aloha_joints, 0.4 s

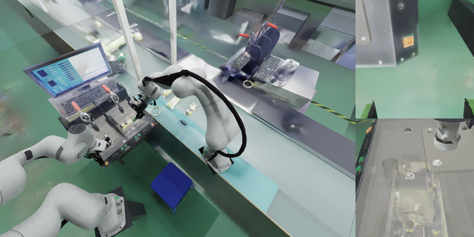R joints 14 46 11 -99 72 119 -138, 514 65 56, -29 86 -42, 95 32 -1, 61. L joints -50 -39 42 -171 43 125 24, 262 346 112, -6 18 -98, -94 -35 -1, 88. Camera -204 11 1035, 47 -24 -85, -45 -89 0
[-0.868, -0.676, 0.733, -2.991, 0.748, 2.176, 0.425, 1.00, 0.241, 0.805, 0.195, -1.725, 1.250, 2.070, -2.407, 0.69]

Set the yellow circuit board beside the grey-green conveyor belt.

[-0.868, -0.676, 0.733, -2.991, 0.748, 2.176, 0.425, 1.00, 0.239, 0.809, 0.192, -1.714, 1.244, 2.064, -2.409, 0.24]
